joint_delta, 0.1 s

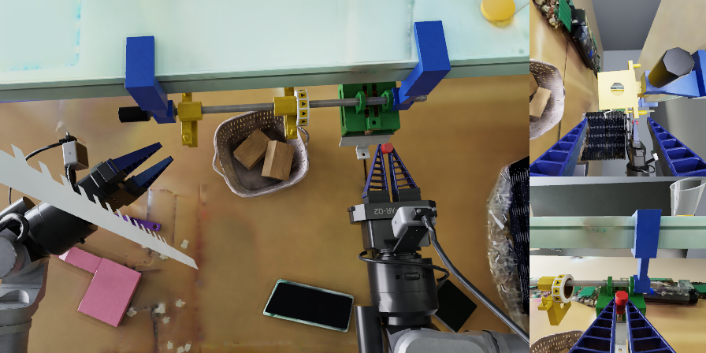R joints -36 -66 64 -147 45 83 1, 434 -180 355, 100 6 7, 6 -100 0, 14. L joints -6 38 7 -98 123 50 81, 450 178 284, 64 -77 0, 0 0 100, 76. Camera 253 2 924, 24 0 -97, 0 -100 0

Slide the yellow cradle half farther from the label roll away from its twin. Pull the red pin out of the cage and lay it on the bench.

R500500500500500500500486 L503502503498501502501501
